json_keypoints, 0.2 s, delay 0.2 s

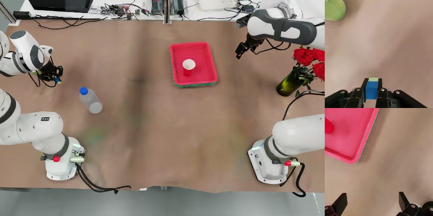R 443 -396 261, 0 0 -100, 52 -85 0, 88. L 403 653 64, 0 0 -100, 54 -84 0, 19. Camera -239 5 1034, 43 2 -90, 2 -100 -1
{"right": {"points": [442.8, -396.1, 381.4, 414.9, -349.7, 261.6, 471.0, -441.5, 261.3]}, "left": {"points": [403.4, 653.2, 184.3, 414.0, 636.3, 64.3, 392.6, 669.4, 64.2]}}

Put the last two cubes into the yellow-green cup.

{"right": {"points": [442.8, -396.0, 381.4, 414.9, -349.8, 261.6, 471.0, -441.5, 261.3]}, "left": {"points": [426.7, 710.1, 250.6, 432.0, 702.1, 130.6, 420.7, 718.9, 130.7]}}
